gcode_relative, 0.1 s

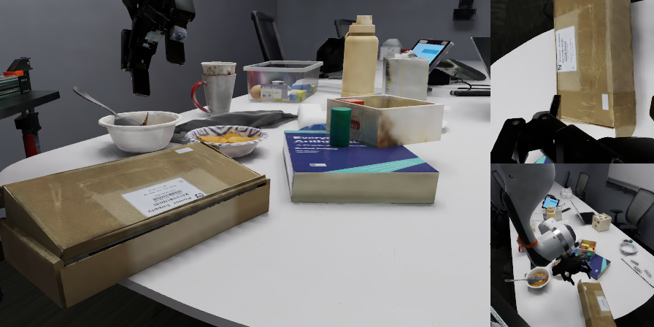R 421 -141 155, 11 -54 -83, -59 64 -49, 88. Camera 505 -665 210, 4 95 -30, 100 -4 0

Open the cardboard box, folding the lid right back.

G91 G1 X-0.4 Y-0.4 Z-2.7 A-0.2 B-0.1 C0.5 S87.8
